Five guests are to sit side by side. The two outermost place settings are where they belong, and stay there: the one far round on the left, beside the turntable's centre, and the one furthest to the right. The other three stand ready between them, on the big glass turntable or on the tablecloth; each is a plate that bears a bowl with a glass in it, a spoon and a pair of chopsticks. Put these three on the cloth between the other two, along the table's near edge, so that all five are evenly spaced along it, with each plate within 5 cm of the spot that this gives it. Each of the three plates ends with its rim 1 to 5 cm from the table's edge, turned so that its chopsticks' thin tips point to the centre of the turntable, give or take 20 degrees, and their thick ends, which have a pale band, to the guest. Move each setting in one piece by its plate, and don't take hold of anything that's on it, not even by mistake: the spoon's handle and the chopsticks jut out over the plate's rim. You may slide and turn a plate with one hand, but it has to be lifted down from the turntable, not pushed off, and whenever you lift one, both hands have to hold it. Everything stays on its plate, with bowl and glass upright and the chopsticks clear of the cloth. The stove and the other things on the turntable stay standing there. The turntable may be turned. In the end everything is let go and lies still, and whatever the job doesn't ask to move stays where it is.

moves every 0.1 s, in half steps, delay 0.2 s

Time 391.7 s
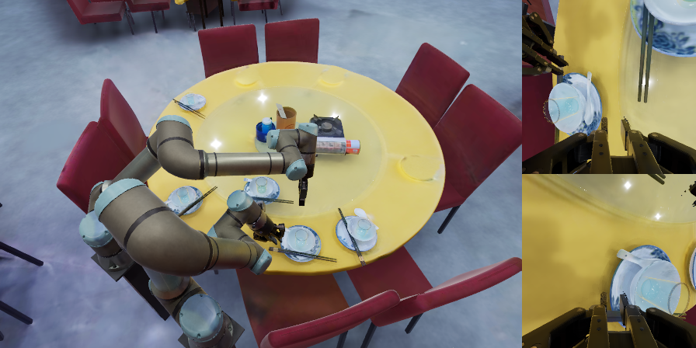C550 R511771396545589503589455506019 L535760433496587450507550586020

R504512498
R506512499
R504510501
R504510501
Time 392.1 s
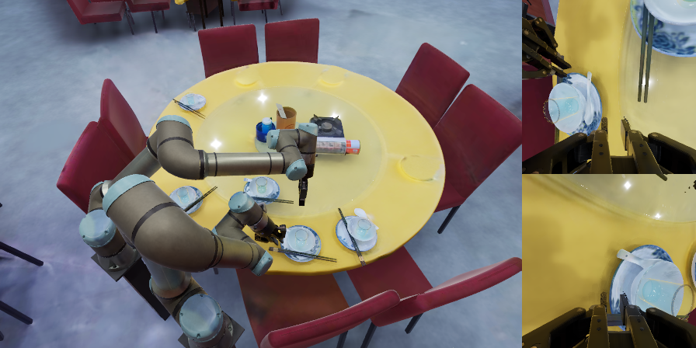C550 R512773396545589503589455506019 L535760433496587450507550586020

R504508501
R503506500
R503506500
R503506500
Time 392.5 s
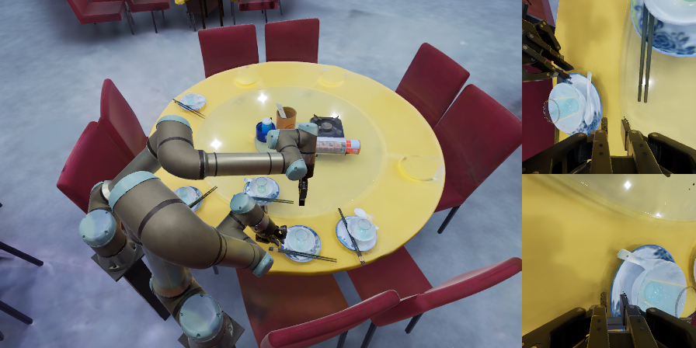C550 R512775396545589503589455506019 L535760433496587450507550586020

R503506500
R502504501
R502506501
R503506500
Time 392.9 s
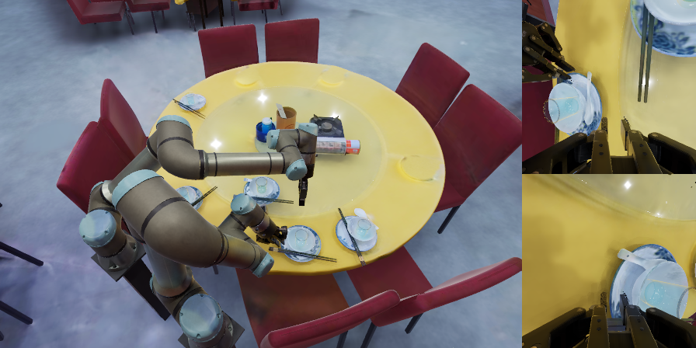C550 R513776396545589503589455506019 L535760433496587450507550586020

R503506500
R503506500
R500506500
R503506500500500500494
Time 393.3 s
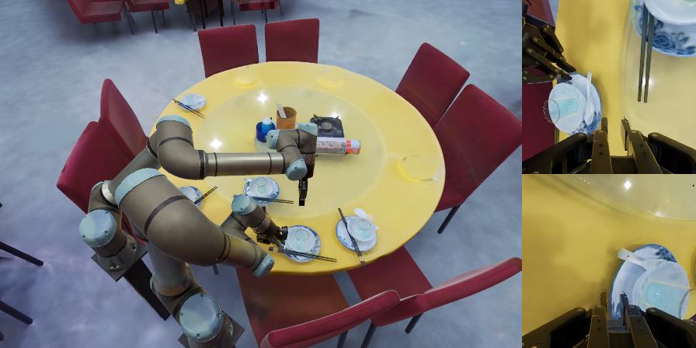C550 R513777396545589503589455506019 L535760433496587450507550586020

R503504500500500500494
R503504500500500500495
R500502500500500500495
R500502500500500500495
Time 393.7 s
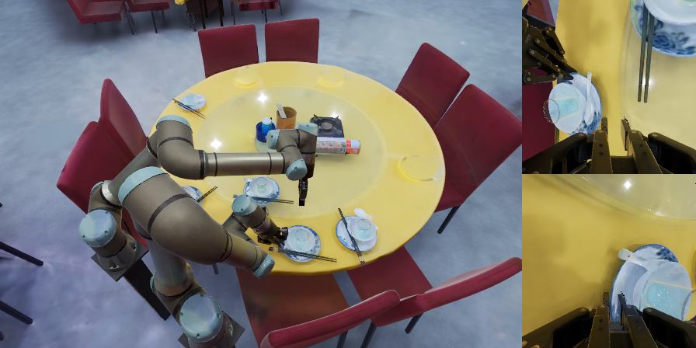C550 R514778396545589503589455506013 L535760433496587450507550586020

R500502500500500500490
R500502500500500500495
R500500500500500500492
R500500500500500500492
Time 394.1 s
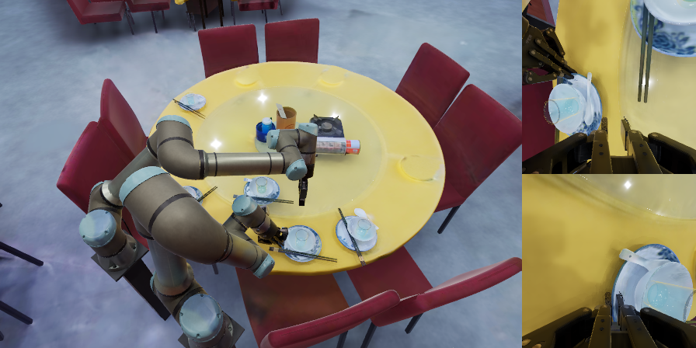C550 R514778396545589503589455506008 L535760433496587450507550586020

R500500500500500500492
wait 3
R500496500
R500492500
R499492494500496500492 L501500498
R499494492500492500492 L501500496500502500500
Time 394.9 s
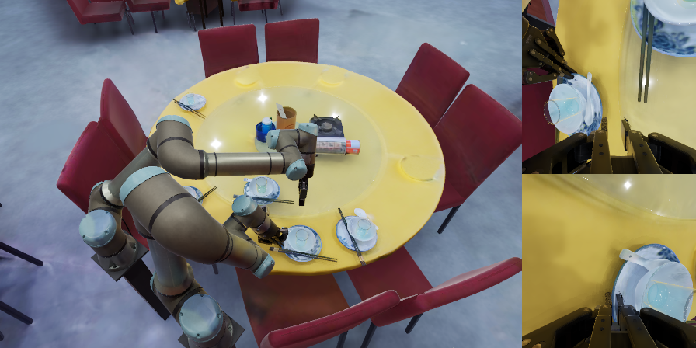C550 R514778396545589503589455506008 L535760433496587450507550586020

R497498485500484500492 L504502488500508500500
R495500481500478500493 L508504481500512500500
R496500476500476500493 L511508476500516500500
R497500478500476500493 L511508473500518500500
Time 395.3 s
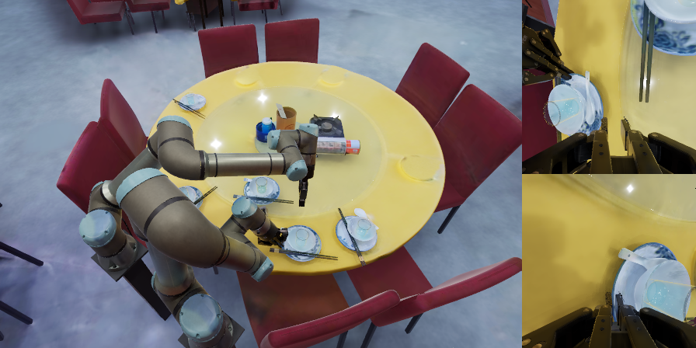C550 R514777394545589505588455511007 L535760432495587450509550586020

R497498478500478500493 L511508470500520500500
R499498479500478500493 L511508470500520500500
R499498482500482500493 L511508473500518500500
R501500486500484500493 L511506476500518500500
